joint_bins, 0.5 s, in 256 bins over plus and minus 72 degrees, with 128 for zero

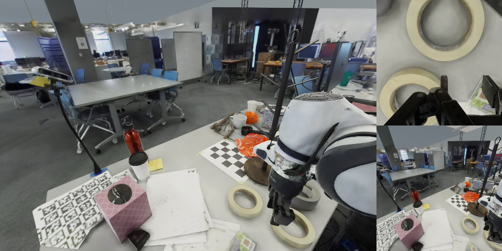R joints 20 19 -8 -136 8 156 -29, 502 111 82, 2 3 -100, -57 82 1, 47. Camera 428 455 517, 71 -54 -46, -63 -78 -5

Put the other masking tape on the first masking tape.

127 137 128 145 129 120 128 137
